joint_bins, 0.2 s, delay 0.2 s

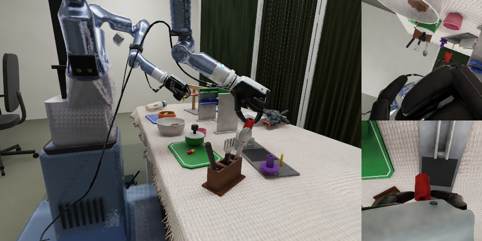R joints 91 -79 -7 -91 37 62 -62, 475 -281 112, -15 -26 -95, 99 -10 -12, 25, tips -11 74 131, -10 122 137, -16 85 83, -34 84 78, -53 89 76. L joints -63 -78 -1 -121 25 66 -14, 348 58 151, -5 -97 -24, 94 4 -34, 39, tips 21 64 128, 24 125 135, 23 85 77, 39 86 69, 57 92 62. Camera 102 -782 286, 27 92 -28, 96 -28 0

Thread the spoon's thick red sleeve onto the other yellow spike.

121 117 121 149 125 127 122 0 128 128 128 128 128 128 128 128 128 128 128 128 128 128 128 128 128 128 128 128 128 128 109 128 128 128 128 128 128 128 128 128 128 128 128 128 128 128
